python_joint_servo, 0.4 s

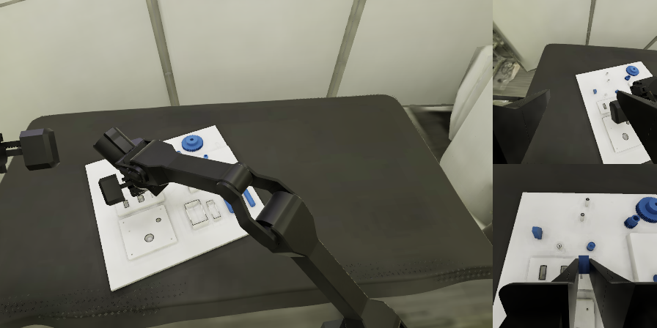R joints 49 138 119 -38 19 26, 429 162 66, 58 18 -79, 30 -95 0, 10. L joints 21 73 78 -47 16 13, 350 334 279, 76 0 -65, 1 -100 1, 86. Camera -119 0 707, 66 -10 -75, -15 -99 0
right.servo_j([0.857, 2.406, 2.075, -0.663, 0.329, 0.455])
right.gripper.move(0.010)
left.servo_j([0.364, 1.281, 1.361, -0.821, 0.272, 0.226])
left.gripper.move(0.086)

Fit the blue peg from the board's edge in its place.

right.servo_j([0.876, 2.420, 2.088, -0.667, 0.336, 0.472])
right.gripper.move(0.005)
left.servo_j([0.373, 1.283, 1.363, -0.822, 0.278, 0.232])
